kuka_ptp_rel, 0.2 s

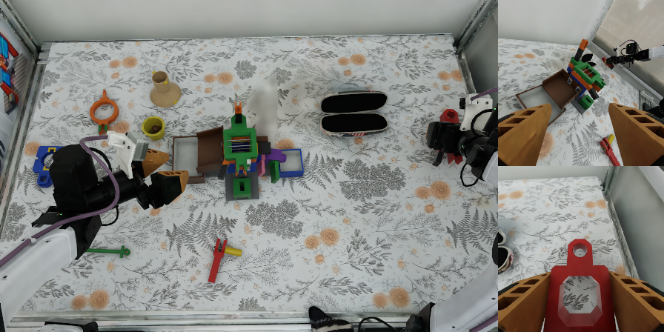R joints -24 109 59 5 -13 -14, 450 -467 51, 71 -8 -70, -10 -100 1, 68. L joints -6 78 30 19 49 -3, 325 149 149, 51 -80 -31, -67 -60 43, 75. Camera 5 -2 845, 42 0 -91, -1 -100 -1

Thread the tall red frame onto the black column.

R: PTP_REL {A1 0.01, A2 0.08, A3 0.04, A4 0.06, A5 0.01, A6 0.00}
R: GRIP(56.0)
L: GRIP(74.2)
